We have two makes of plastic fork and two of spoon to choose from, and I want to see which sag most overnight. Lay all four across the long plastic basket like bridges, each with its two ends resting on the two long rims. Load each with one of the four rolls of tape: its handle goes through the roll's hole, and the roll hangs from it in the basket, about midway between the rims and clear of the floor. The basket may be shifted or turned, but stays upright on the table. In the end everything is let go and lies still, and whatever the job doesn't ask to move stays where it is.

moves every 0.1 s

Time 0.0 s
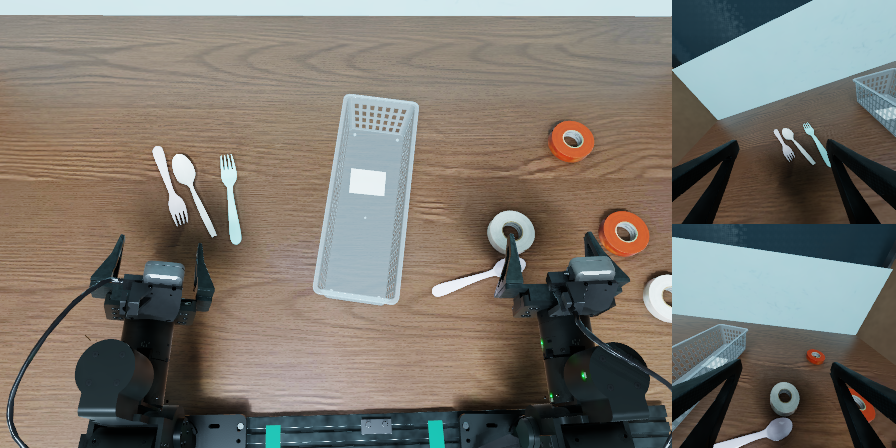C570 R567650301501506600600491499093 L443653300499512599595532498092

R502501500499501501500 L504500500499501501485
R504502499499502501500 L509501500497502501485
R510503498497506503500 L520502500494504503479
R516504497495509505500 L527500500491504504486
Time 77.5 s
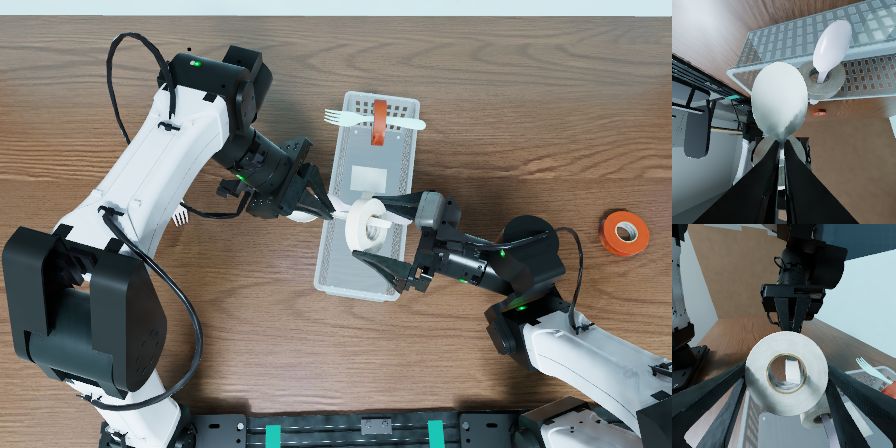C570 R507648304406506535535502594073 L497652308568568472536503593006

R479512514
R483508512 L502499500
R486505510 L502498500
R492502507 L503497500
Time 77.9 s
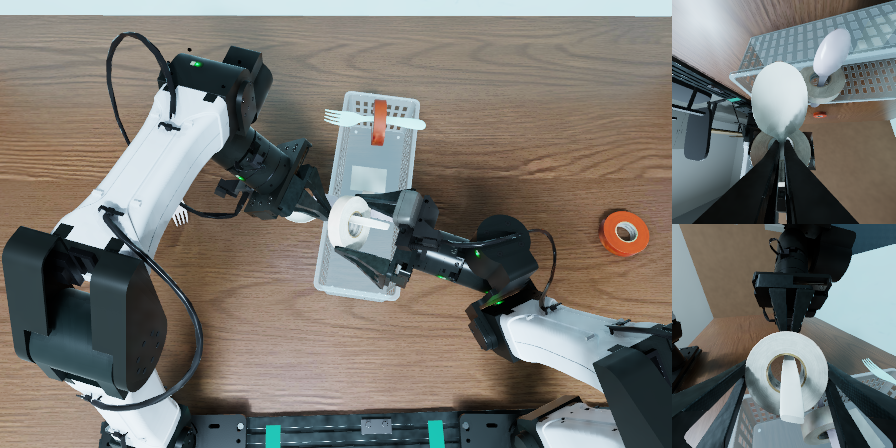C570 R502652306407506536536502593073 L497653308567569472536503593006

R495500506 L503497500
R497499505 L502497500
R498499505 L502497500
R498500505 L502498500
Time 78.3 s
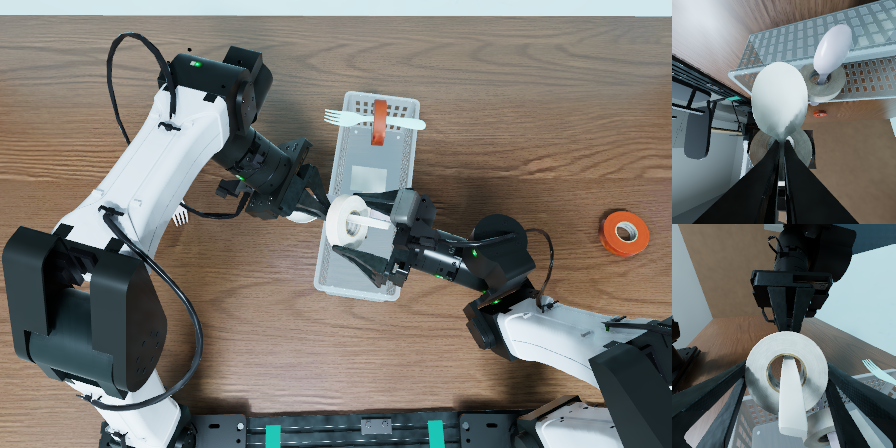C570 R502652307407505536536502593073 L497652308568568472536503593006

R498500504
R498500503
R499500502
hold
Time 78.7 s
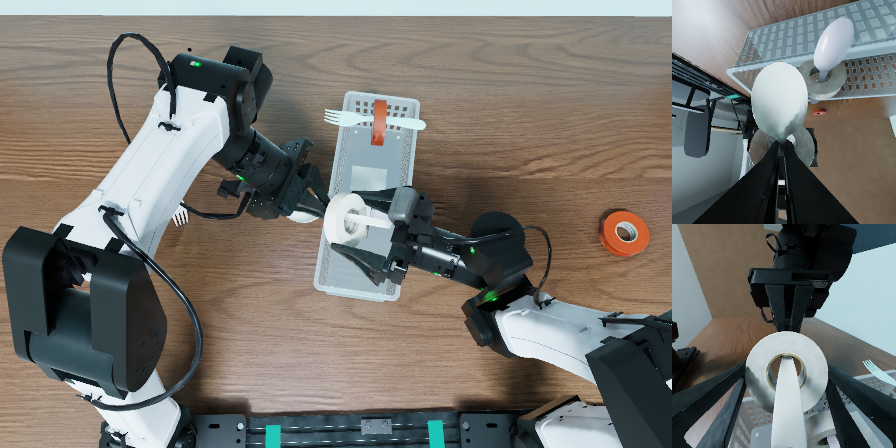C570 R501652307407506536536502593073 L497652308569567472536503593006

hold
hold
hold
R500499501500500500520
R500499501500500500520
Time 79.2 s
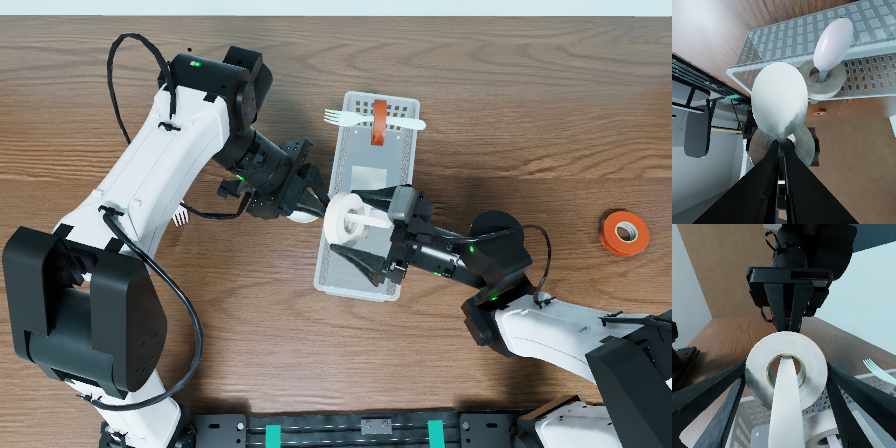C570 R501652307407506536536502593084 L497652308569567472536502593006

R500498501501500500515
R500497500
R500497500
R500497500
R507497497
R513497495
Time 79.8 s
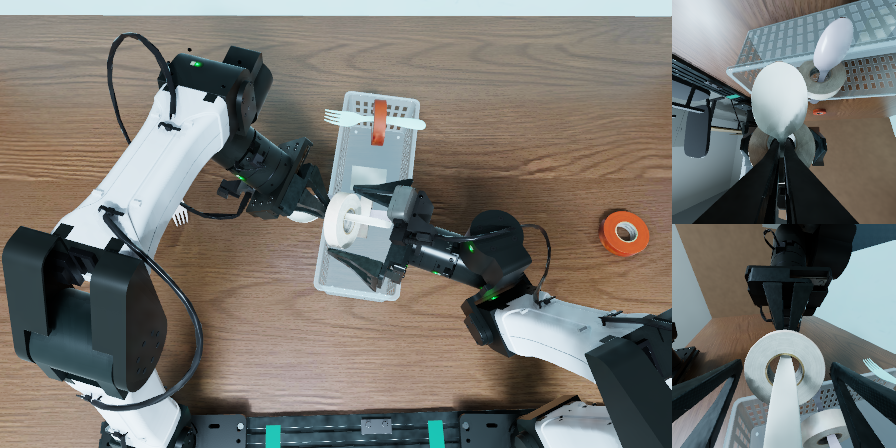C570 R501652308407506536536503593091 L497652308569567472536502593006

R525497488
R536497482
R534492479499498499500 L500493501
R528485479499497499500 L500486502501499501494
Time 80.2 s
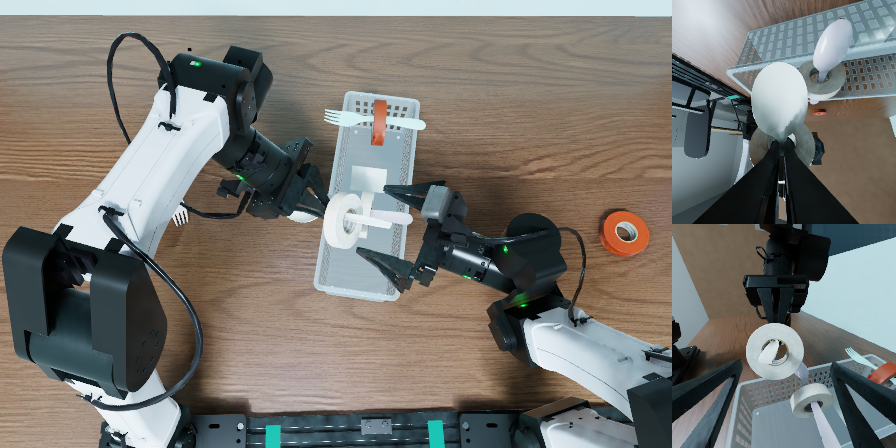C570 R511651307409507540540504591092 L497652308569567472536502593006

R527483484499501499500 L505480514505497506494
R529488489497505498500 L510477524507494510494
R539501495492512496500 L515490537509490517494
R548508500491517495500 L517509546508486523494
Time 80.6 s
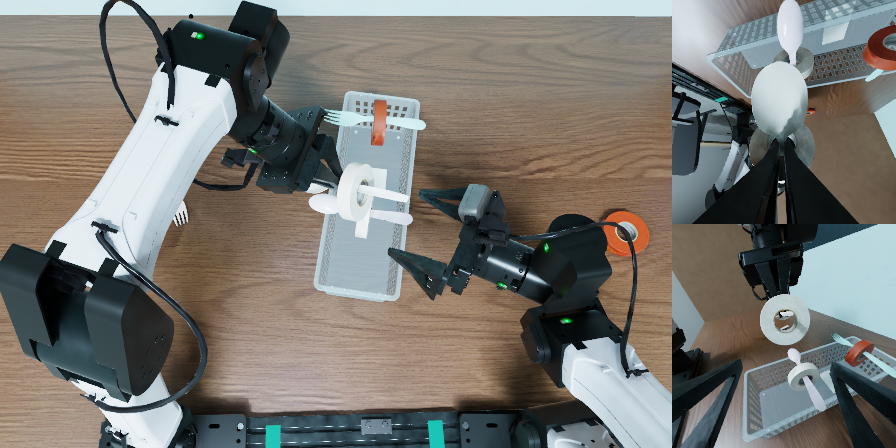C570 R521647305412514546548512587092 L501642315565574482534493594006

R561514505489523493500 L516529552506483528494
R570519507486527491500 L515538556506481530494
R576517511486530489500 L510541553507481529494
R580512515488531487500 L507540550509482526494
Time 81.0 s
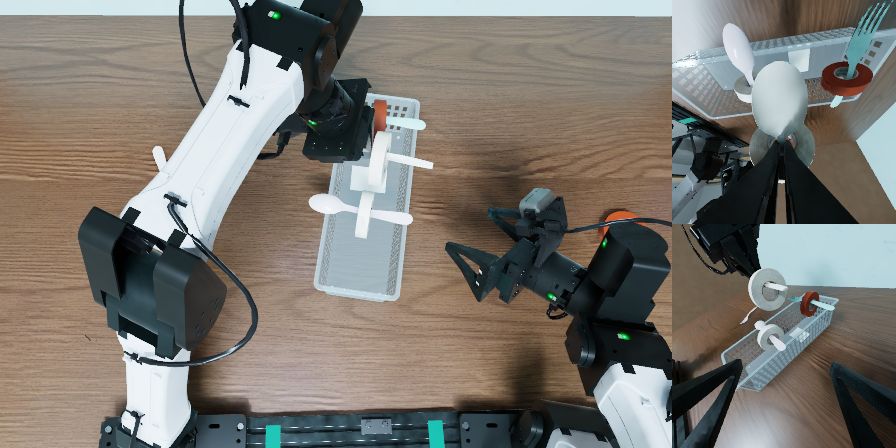C570 R547657307435538566576530557092 L510650331543590499522491597006

R582513516487532486500 L500537537507486519494
R584517515484532485500 L495533526504490514494
R585522514481533485500 L492524515501493509494
R587524513480533485500 L494518511500496506494
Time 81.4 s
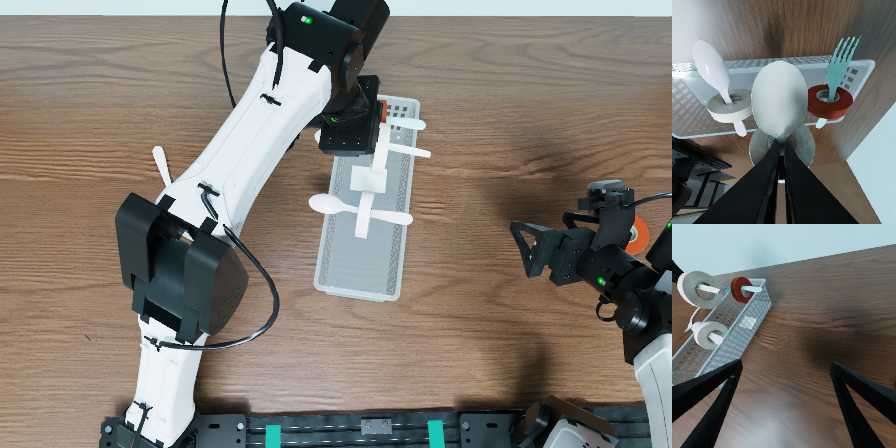C570 R574663311467560573594528519092 L511656337533594507515488598006

R589526511478534485500 L496515508500498505494
R590527508476536486500 L497515506499498504494
R585525506477535487500 L498514506499499503494
R579523503478534489500 L498514506499499503494
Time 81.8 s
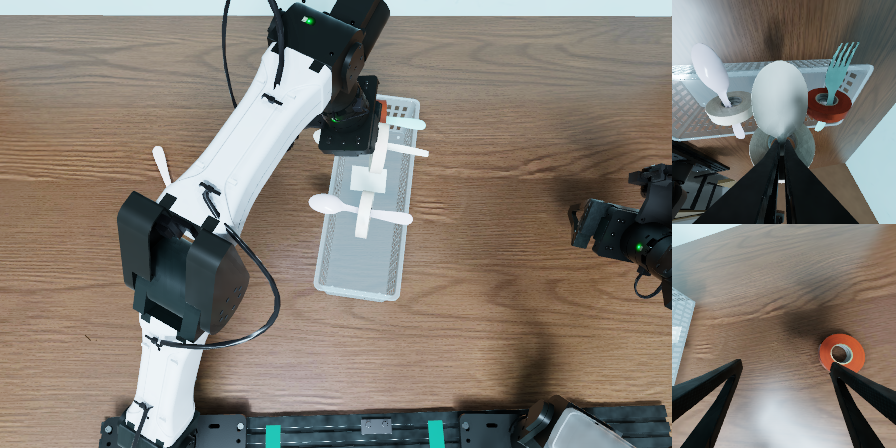C570 R600672316500580561597514481092 L510657338531595507514488598006

R567518500482529491500 L499511505
R557515498485525492500 L499506504
R541509497489519494500 L500500503
R529506496492514496500 L500497502
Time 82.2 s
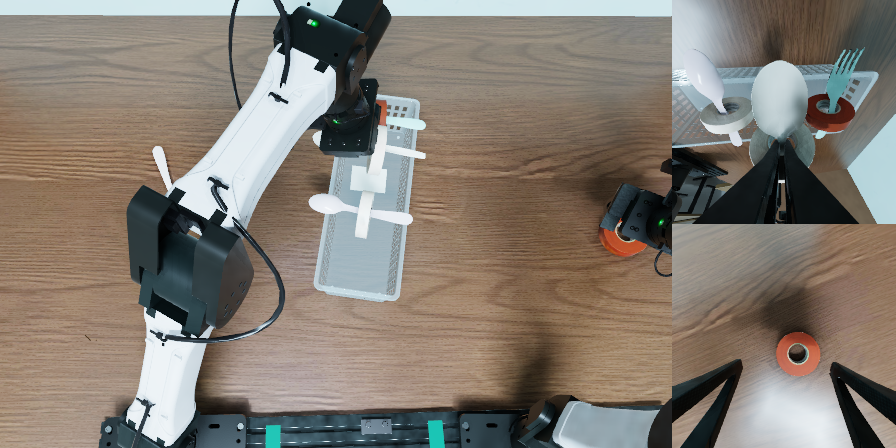C570 R615677317518587545591503459092 L510660339529596507514489598006

R518503495496509498500
R511501496498506499500
R507501496499504500500
R505500497500503500500
